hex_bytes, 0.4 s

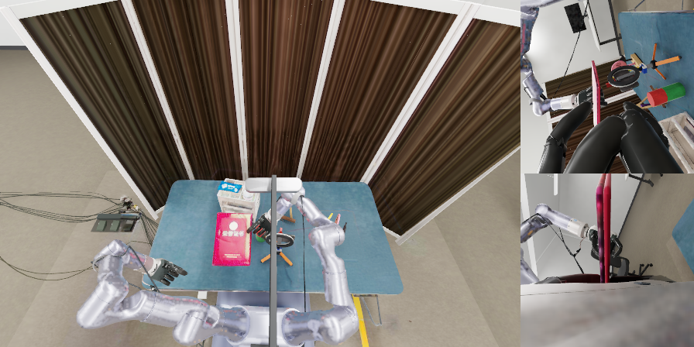R -59 937 398, -95 2 -32, -8 96 27, 7, tips -11 100 105, -30 104 136, -31 74 86, -43 74 67, -58 71 57. L -306 968 235, 98 18 11, -21 95 25, 32, tips 20 95 119, 44 118 142, 34 77 77, 47 83 63, 62 81 51. Camera 1289, 0 79 62, 100 0 0

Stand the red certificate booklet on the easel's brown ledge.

98E7926547528736F8FFF800800800800800800800800800800800800800800800800800800800800800986800800800800800800800800800800800800800800800
